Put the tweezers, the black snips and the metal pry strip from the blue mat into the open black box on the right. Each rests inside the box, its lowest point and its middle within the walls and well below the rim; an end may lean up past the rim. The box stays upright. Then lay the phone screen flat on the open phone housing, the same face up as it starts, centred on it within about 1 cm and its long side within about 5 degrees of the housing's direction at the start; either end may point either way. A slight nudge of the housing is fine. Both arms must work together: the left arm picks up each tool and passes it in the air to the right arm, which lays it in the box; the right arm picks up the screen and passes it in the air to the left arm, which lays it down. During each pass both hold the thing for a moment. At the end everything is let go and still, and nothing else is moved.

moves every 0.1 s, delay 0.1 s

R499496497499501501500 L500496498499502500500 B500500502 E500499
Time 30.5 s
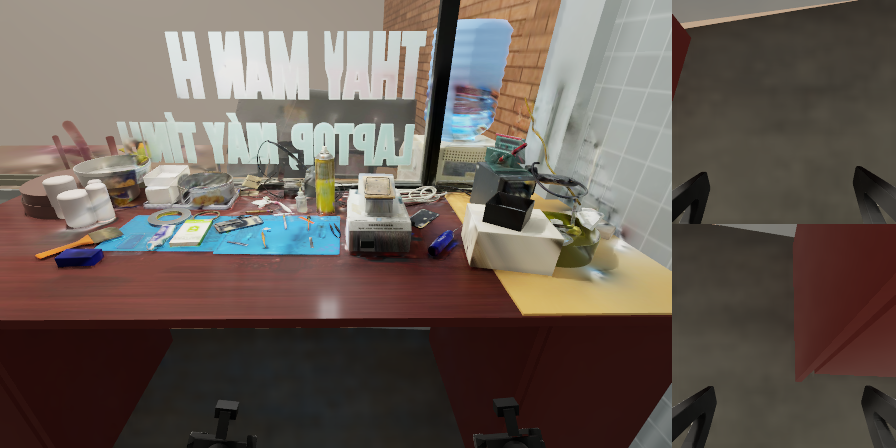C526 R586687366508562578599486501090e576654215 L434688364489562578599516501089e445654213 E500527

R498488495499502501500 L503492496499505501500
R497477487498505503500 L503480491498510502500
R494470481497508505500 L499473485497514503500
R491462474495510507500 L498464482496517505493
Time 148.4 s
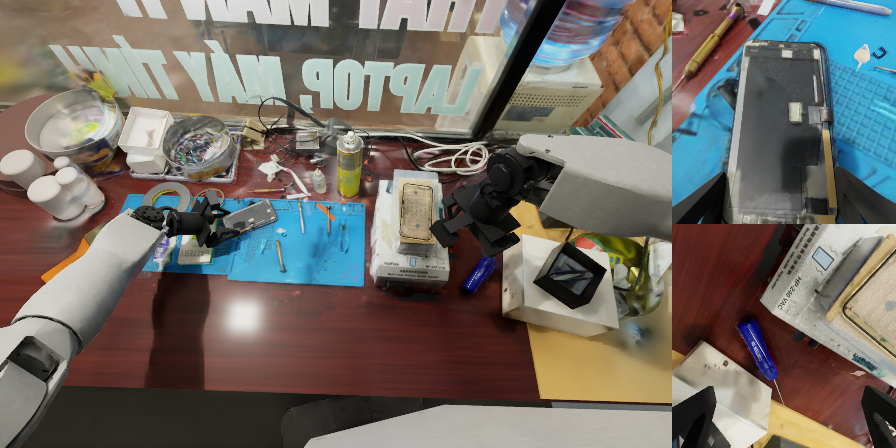C562 R567647324500600499451501587090e664578276 L433699356567565536548500412078e404612241 E488562

L500493501
L499487502
L499482502
L492469499
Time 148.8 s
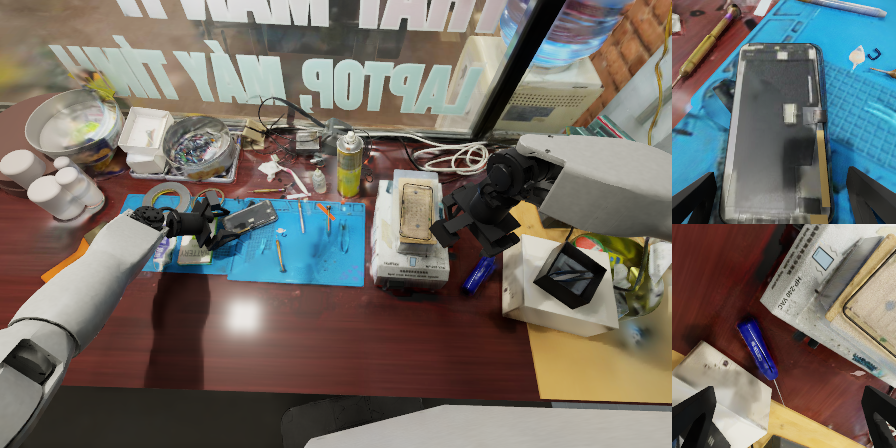C562 R567647324500600499451501587090e664578276 L434697356567565536547499412081e402610239 E488562

L486460496
L475450493501499500508
L469447489501499501508
L475461490500500501506
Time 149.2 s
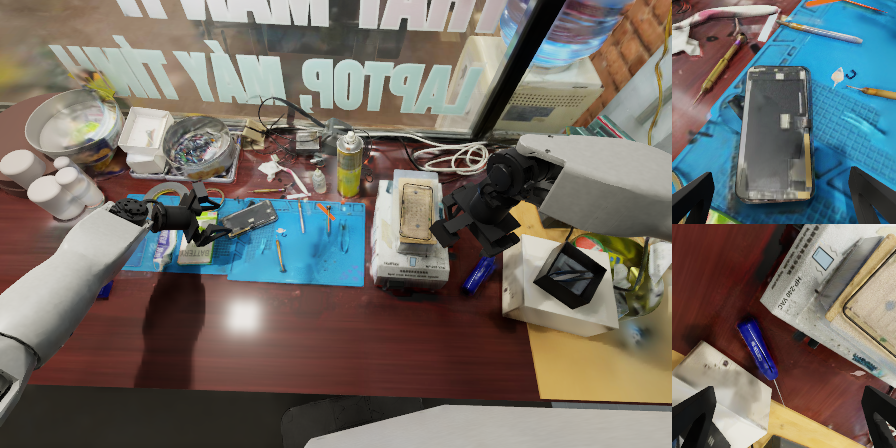C562 R567647324500600499451501587090e663578276 L428682352567565536548499412087e394605233 E488562

L484476495
L495489500
L503495501
L504496501
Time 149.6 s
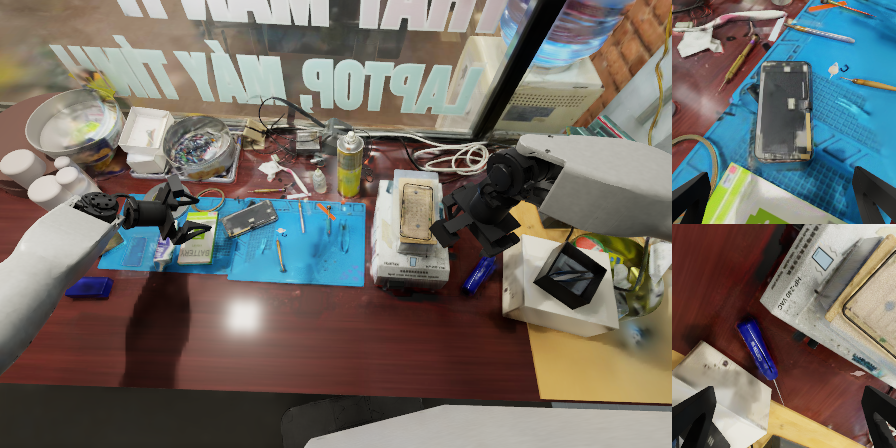C562 R567647324500600499451501587090e664578276 L422676351566566537549500413088e389600229 E488562

L501496502
L501496502
L501497501e502502499
L501497501e502502498
L501497502
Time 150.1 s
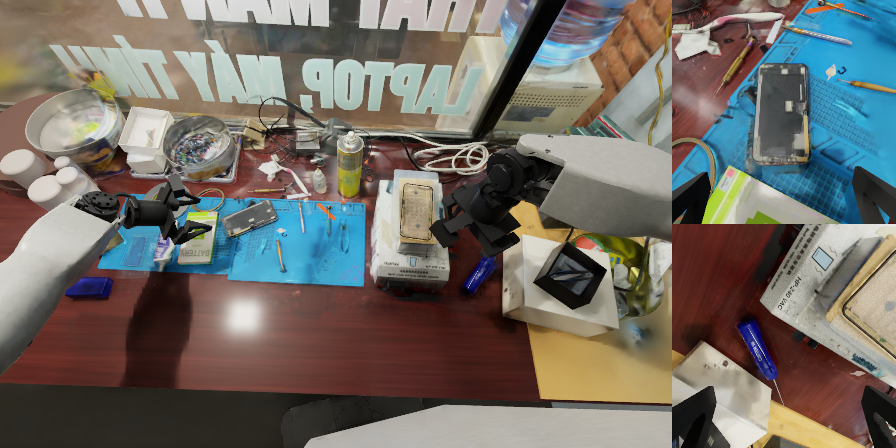C562 R567647324500600499451501587090e664578276 L422675351566566537549500413088e389600229 E488562

hold
L502500498
L501499499
hold
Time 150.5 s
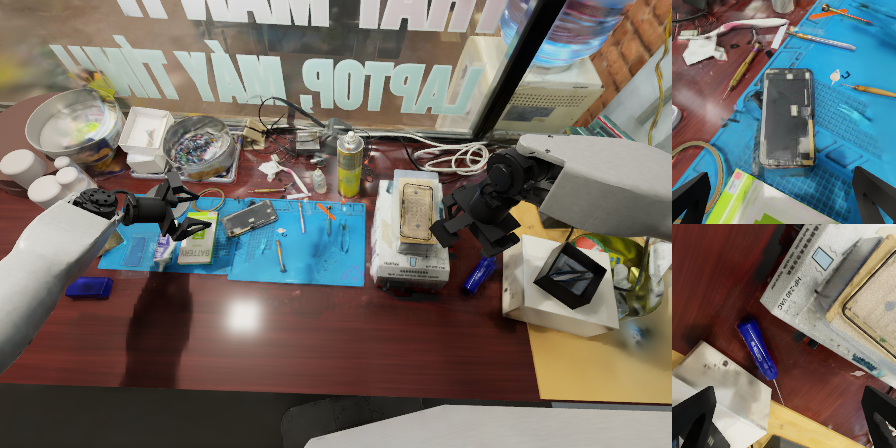C562 R567647324500600499451501587090e664578276 L422674352566565537549501413088e389601229 E488562

hold
hold
hold
hold
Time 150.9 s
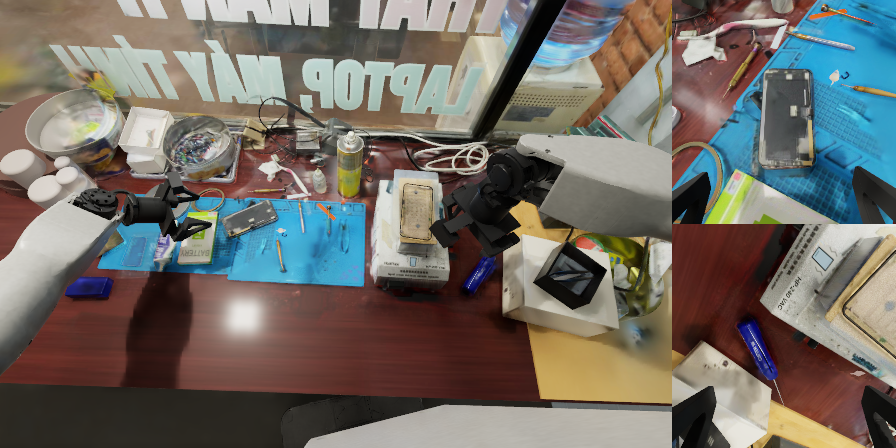C562 R567647324500600499451501587090e664578276 L422674352566565537549501413088e389601229 E488562

hold
hold
hold
hold
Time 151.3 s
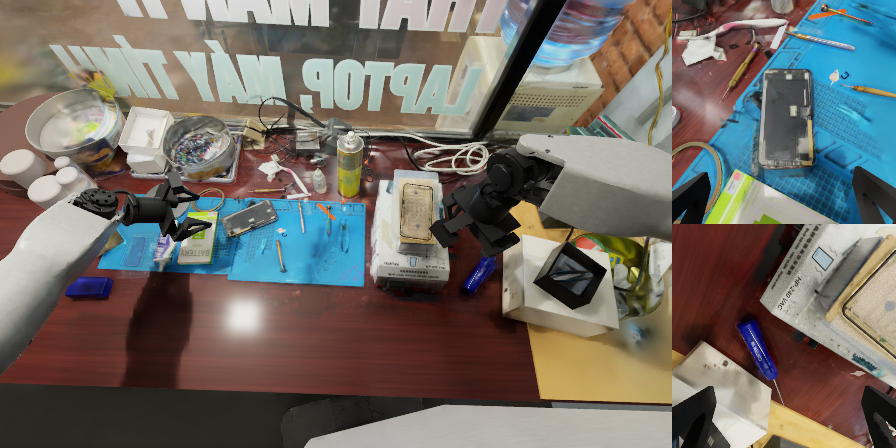C562 R567647324500600499451501587090e664578276 L422674352566565537549501413088e389601229 E488562

hold
hold
hold
hold
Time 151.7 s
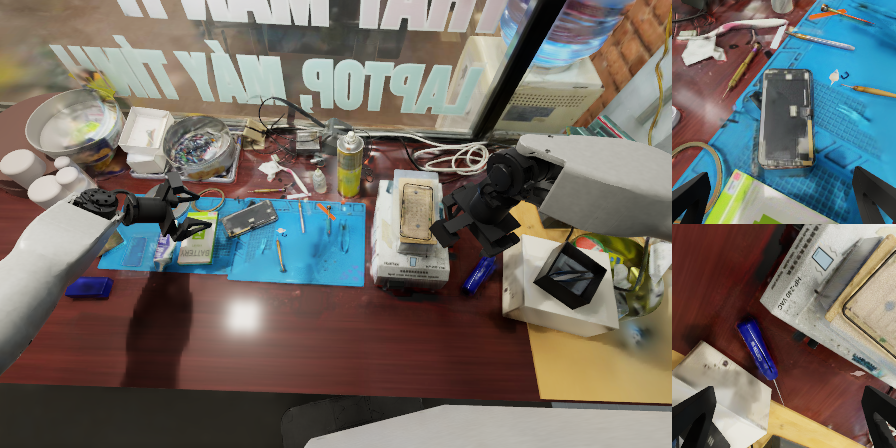C562 R567647324500600499451501587090e664578276 L422674352566565537549501413088e389601229 E488562

done
